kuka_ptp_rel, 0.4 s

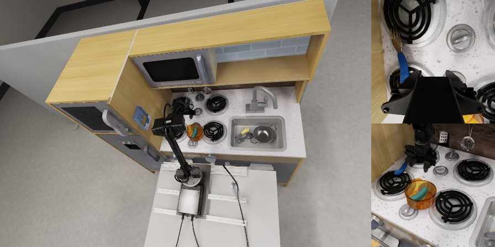R joints 10 14 23 16 48 -5, 315 81 128, 8 19 -98, 8 -98 -19, 40. Camera -198 -251 988, 45 32 -83, 16 -95 -28

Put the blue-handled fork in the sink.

PTP_REL {A1 7.29, A2 2.97, A3 -5.41, A4 -0.68, A5 1.43, A6 2.51}
GRIP(40.3)
